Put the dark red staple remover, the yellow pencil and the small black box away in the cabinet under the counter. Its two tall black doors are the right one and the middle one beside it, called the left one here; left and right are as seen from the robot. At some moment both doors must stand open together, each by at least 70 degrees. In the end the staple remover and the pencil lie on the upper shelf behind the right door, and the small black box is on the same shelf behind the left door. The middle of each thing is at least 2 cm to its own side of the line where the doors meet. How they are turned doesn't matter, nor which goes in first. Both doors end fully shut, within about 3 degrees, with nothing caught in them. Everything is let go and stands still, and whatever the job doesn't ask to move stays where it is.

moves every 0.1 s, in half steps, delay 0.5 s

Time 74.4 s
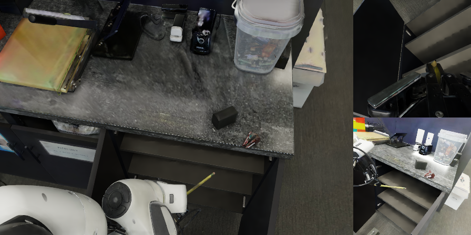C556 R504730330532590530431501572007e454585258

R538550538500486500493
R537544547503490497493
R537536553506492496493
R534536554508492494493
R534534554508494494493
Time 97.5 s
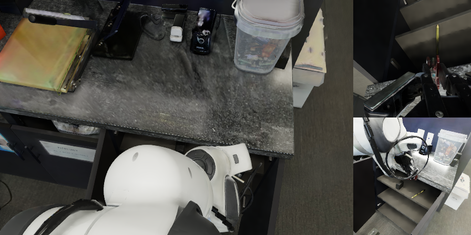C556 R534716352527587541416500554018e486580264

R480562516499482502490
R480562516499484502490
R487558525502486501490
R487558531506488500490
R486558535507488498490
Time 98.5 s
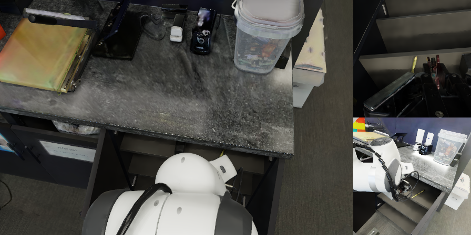C556 R525750359513589544404500527018e496608277

R505542554514498496490
R505538554512498496490
R504532556511498498490
R508524556509500499490
R509520548507500498490
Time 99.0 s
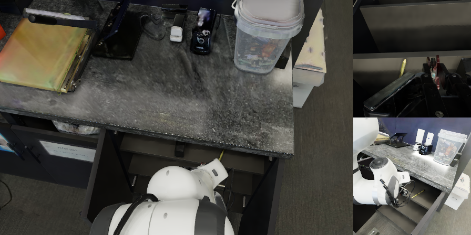C556 R523764370513582555403500524018e494629279

R508512539
R505510534
R505508527503500499490
R505506523
R504506518
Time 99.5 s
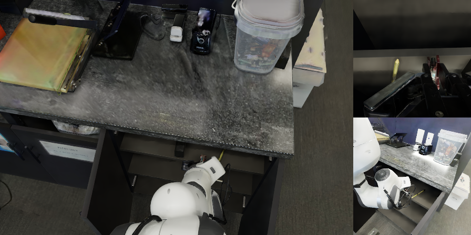C556 R524773383515577562403500523018e496648277

R504502518503498499490
R504500518
R503504516
R503504516
R502498511
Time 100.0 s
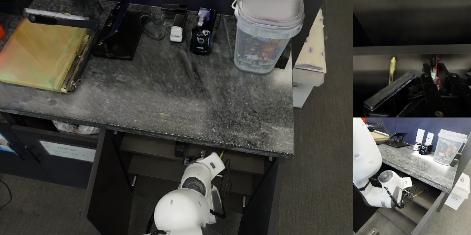C556 R525776388515576563403500524018e498655275

R501498504
hold
hold
R499498502502500501534
R499498502502500501534
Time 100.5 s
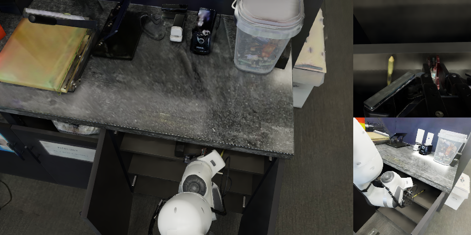C556 R526777391515576564403500523018e499660273

R499498502502500501533
R501498503500500500524
R501498503500500500515
R500500500500500500505
hold
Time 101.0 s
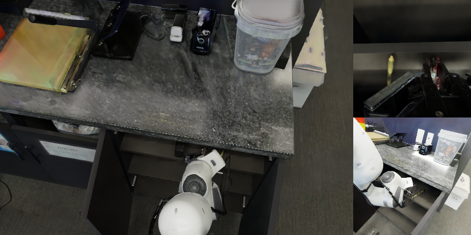C556 R525777391515575564403500523028e499660272

hold
R496488482
R492474461498500499500
R490462444494500500500
R487458440493502502500
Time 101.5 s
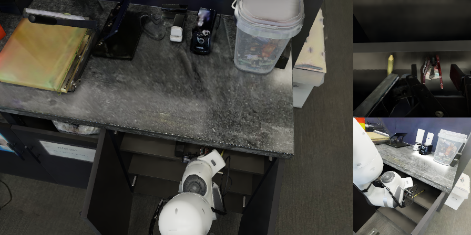C556 R525777391515575564403500523052e499657274

R492456436490502503500
R499458430489500502500
R508442420480500504500
R514432412472500507500
R524426407470500509460
R533426410472500507460
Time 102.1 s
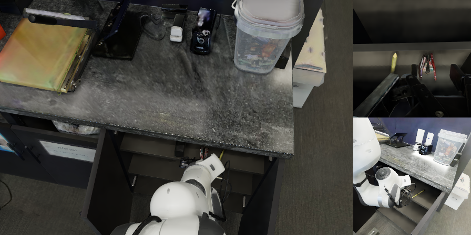C556 R523768377514579560403500523052e497636278

R540432414475500506460
R540430421477500505461
R551426427481500506471
R555430426481500506481
R555432426481500506491
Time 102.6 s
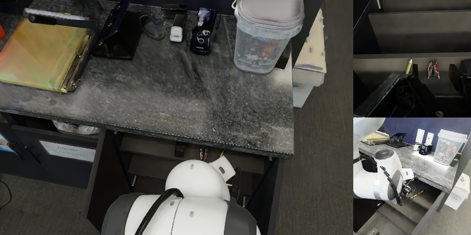C556 R529750356510591540403500523034e506606273

R555430428482500504500e548428415
R543438437484500505500e527440427
R537448443485500506500
R541464455488500504500
R551470456490502503500
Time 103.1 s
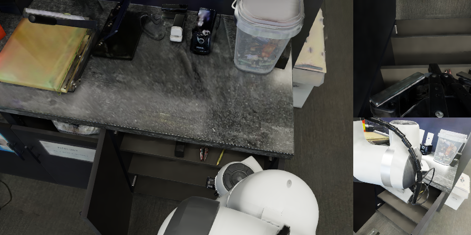C556 R544731337506597524403501523000e523584256

R549476462493502502500
R552484467495500502500
R557492469495500502500
R560498472
R560504478497500501500
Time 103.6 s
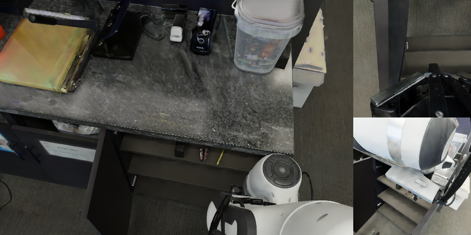C556 R556720324504599513403501523000e531573241

R560508478497500503500
R560510478
R546524484
R524538491
R512540496498500499500
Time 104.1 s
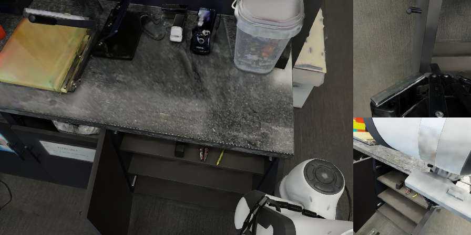C556 R572718317503599510402501522000e536574235

R511530498
R504522499
R499522502
R500522500
R503518499
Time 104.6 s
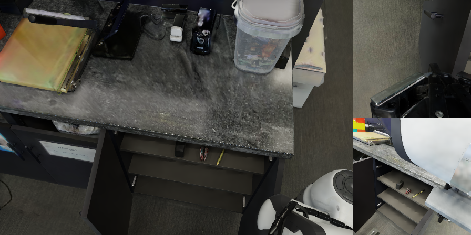C556 R581725314502600509402500522000e541578234

R501516498
R501516498
R501516498
R502510501
R502506501
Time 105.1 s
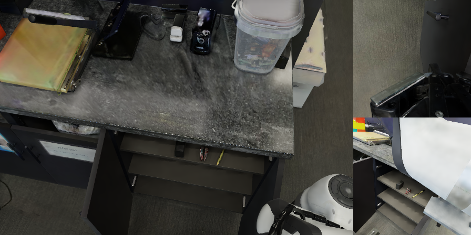C556 R581730314502600509402500522000e543582237

hold
R501502496
hold
hold
hold
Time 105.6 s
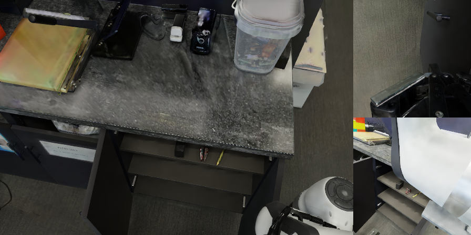C556 R581732314502600509402500522000e544583238

hold
hold
hold
hold
hold
R489500502
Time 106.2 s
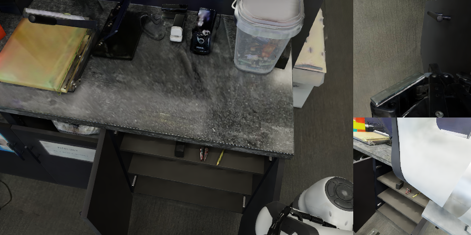C556 R581732314502600508402500522000e543583239

R478500507
R473500510
R477500507
R479500505
R477500507
R469498510500496500500
R459498513500492500500
R452498517500490500500
R451498519500488500500
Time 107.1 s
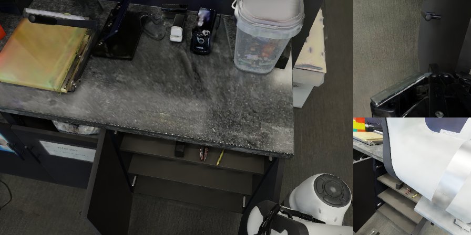C556 R575733316502600508402500522000e541583240

R450500523504488501500
R451500525506488500500
R447500532511486499500
R443500542515486499500
R443500544517486500500
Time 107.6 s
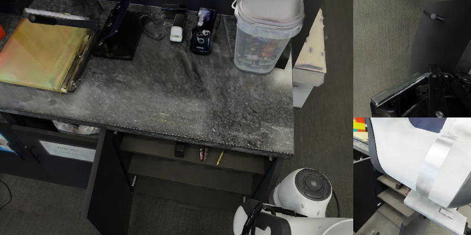C556 R565732320502600508401501515000e538582243

R448504548519486500500
R456506553521488501500
R460508554523488501500
R461516557519496500500
R467524558516504501500
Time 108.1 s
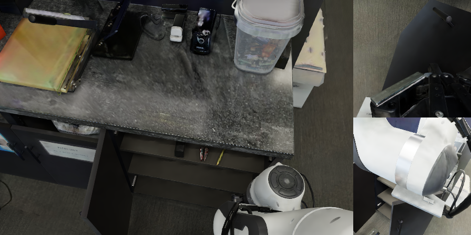C556 R551732329501598519400500501000e535583247

R470526562515508501500
R475530566513510500500
R487532563511514498500
R488532566511514498500
R490530566511514498500
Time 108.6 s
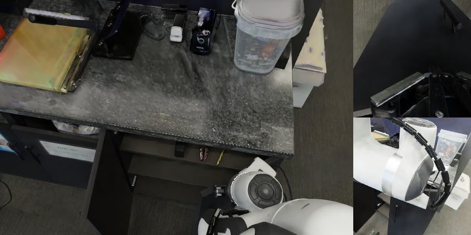C556 R540735342498593536400500496000e532590255

R497530558509514499500
R503524552507512498500
R500518542507508498500
R503510522504504499500
R504508518504504499500
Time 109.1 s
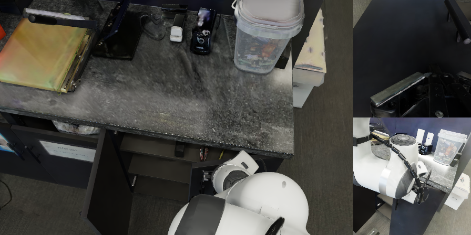C556 R534743360504589546400500508000e521602268

R506508519503506499500
R502512524503506499500
R499510521
R505508516502504501500
R509506511503504499500
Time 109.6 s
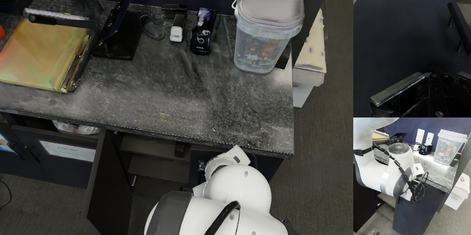C556 R534747367507587549401500514000e515609273

R504508514503504499500
R499508515
R502504511
R505502504
R504502501
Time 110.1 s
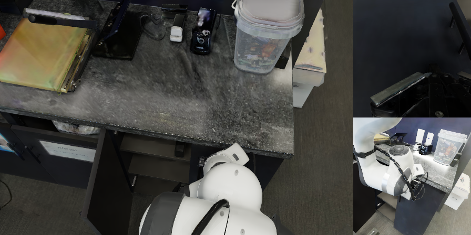C556 R534749371509586551401500517000e513613275

hold
hold
hold
hold
hold
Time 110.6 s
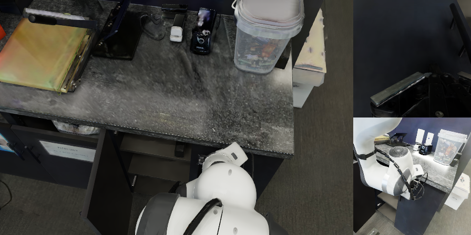C556 R534750373510585551402500519000e510612275

hold
R482492492500502500500
R462484481497502501500
R442476465493504502500
R440472458491504501500
R445474458491504501500
R442476461491504501500
R443476463491504501500
R443474463491506501500
R441476463491504501500
R440476465494504500500
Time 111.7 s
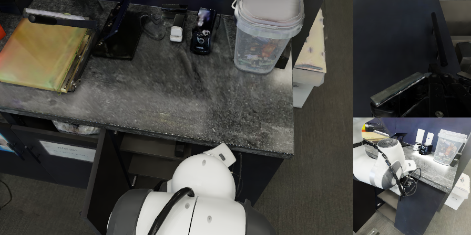C556 R520744366510588547402500521000e500604275

R441474469493504502500
R441474469491504501500
R442474472491504501500
R441474473494504500500
R438478472494504500500
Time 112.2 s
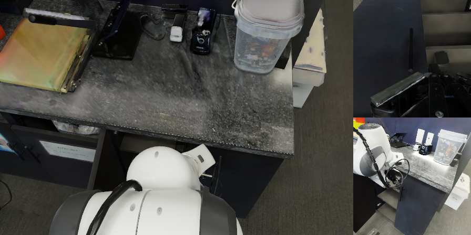C556 R505739360510591541403500524000e488595273

R440476471493504502500
R442474472491504501500
R442474472491504501500
R441474473493504502500
R440476473493504502500
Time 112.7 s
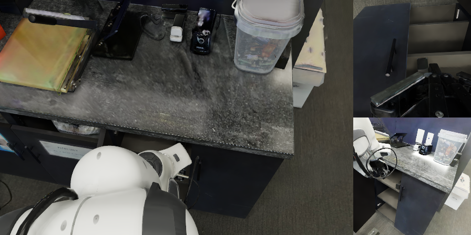C556 R488733354510593536404500526000e476586267

R445476470494504500500
R441474473494504500500
R440476473493504502500
R443478476493504502500
R444480479493504502500
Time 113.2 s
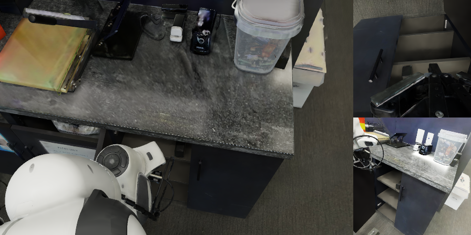C556 R472726349508595529404499529000e465580260

R438482478494502500500
R436488484494502500500
R437490491496504501500
R439494494
R437500497496504499500
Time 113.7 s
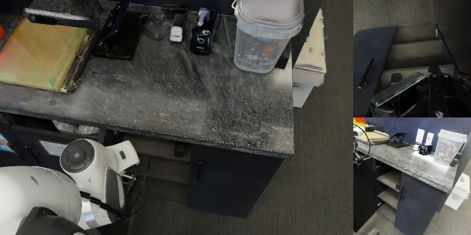C556 R455720344508597524405500532000e457575253

R436504497
R435502503496502499500
R444512502
R451522500497502501500
R471522498
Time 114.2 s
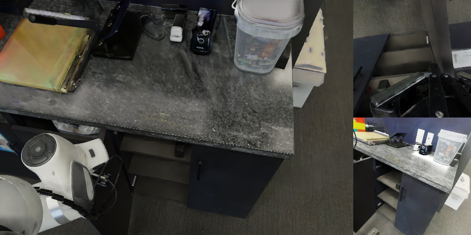C556 R435718342507598520406500533000e450576248

R490526499e484522505
R501528498e485520506
R499534497
R498530499
R500516500
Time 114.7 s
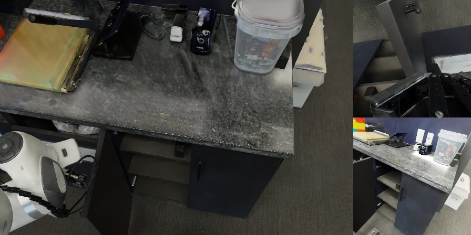C556 R421722342507598519406500534000e444581248

R503512499
R503514497
R503518497
R503516499
R503514499
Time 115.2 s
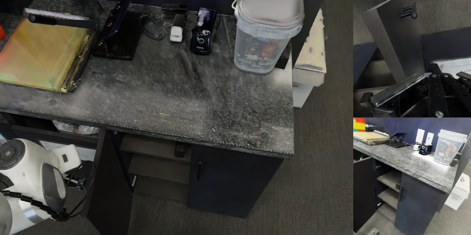C556 R421728343507598519406500534000e441586250

R503508497
R503506497
hold
hold
hold
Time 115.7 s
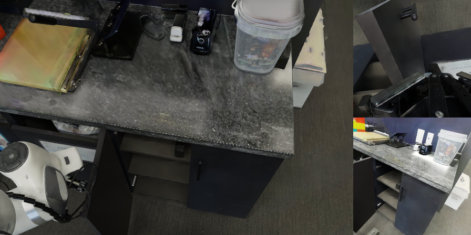C556 R421732343507598519406500534000e441588251

hold
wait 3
R511498499
R522500499
R530498498
R527498496
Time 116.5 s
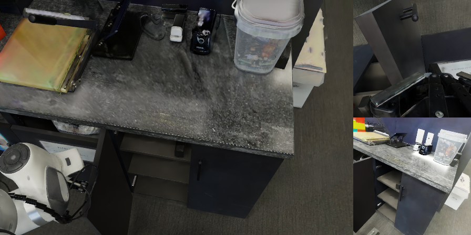C556 R421732342507598519406500534000e441588252

R523498495
R524500498
R534500499498502499500
R545500499498504499500
R551498499500504500500
R553498499500504500500
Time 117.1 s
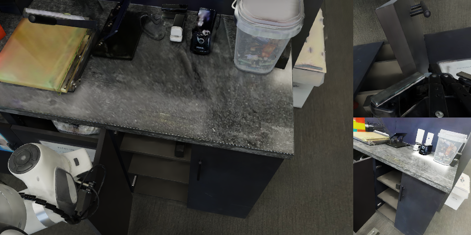C556 R428732342507598519406500534000e443587253

R554498502503504499500
R555498506503504499500
R561500513505504498500
R567500519508506496500
R571498522508506494500
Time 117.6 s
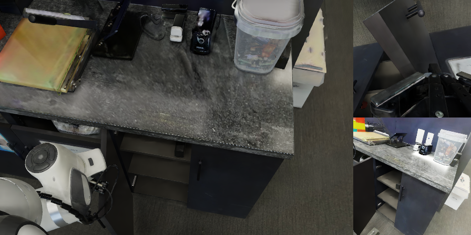C556 R440732342508598518407500538000e448585255

R567502527510504495500
R560504534513502494500
R562506536513502494500
R558516539511498493500
R550522545510492495500
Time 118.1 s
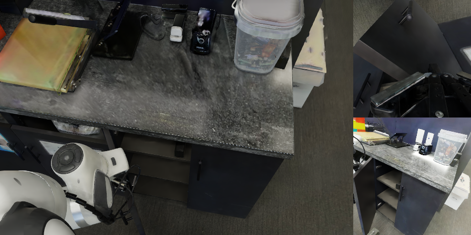C556 R455732346511597523409500542000e452586258

R549526549510490495500
R544530551512488496500
R539530554511486498500
R534532554510484497500
R534532556510484497500
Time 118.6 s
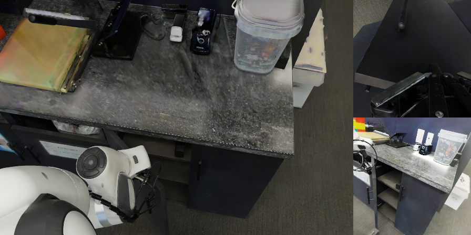C556 R470735355515593533409500541000e456591263

R525528557510486497500
R517526548507488498500
R514520539504490499500
R507508522
R505508516504496499500
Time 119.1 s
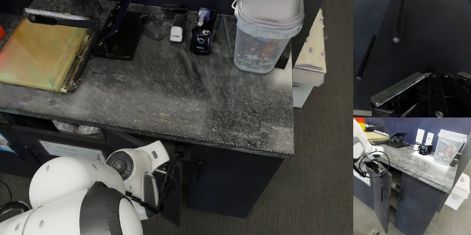C556 R481742368514589544404500529000e464602272

R500510517504496499500
R504514520503496499500
R506510519503496499500
R504504518
R501506515502496501500
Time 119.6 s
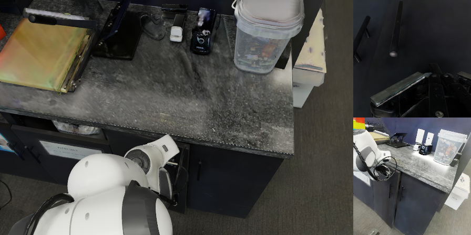C556 R485747377511586549402500521000e471611277

R502508513
R506508515502496501500
R502506511
R498504506
hold
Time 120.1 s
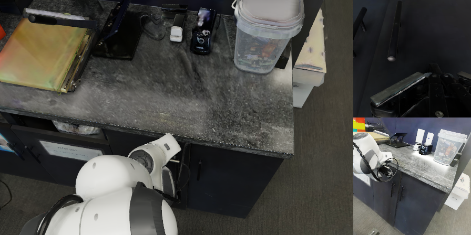C556 R486749381510585551402500519000e473615278

hold
hold
R496486486496498499540
R493470470492500499540
R491448446487500502540
